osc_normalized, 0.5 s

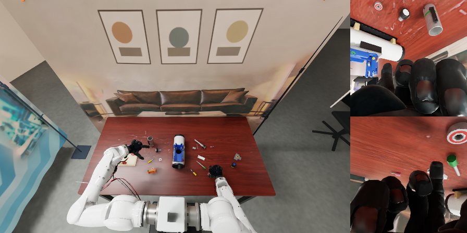R 342 -290 40, 9 33 -94, -97 26 0, 35, tips -56 -132 167, -29 -172 164, -30 -151 102, -14 -149 95, -3 -130 70. L 412 256 245, -14 -40 -91, 94 -34 0, 74, tips -60 111 204, -35 197 198, -1 133 118, 2 131 100, 14 126 83. Camera -71 -30 1282, 63 4 -77, 4 -100 -2

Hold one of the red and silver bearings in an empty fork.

[-0.014, 0.030, -0.120, 0.000, 0.000, 0.000, 0.22, 0.000, 0.000, 0.000, 0.000, 0.000, 0.000, 0.000, 0.000, 0.000, 0.000, 0.000, 0.000, 0.000, 0.000, 0.000, 0.000, 0.000, 0.000, 0.000, 0.000, 0.000, -0.61, 0.000, 0.000, 0.000, 0.000, 0.000, 0.000, 0.000, 0.000, 0.000, 0.000, 0.000, 0.000, 0.000, 0.000, 0.000]
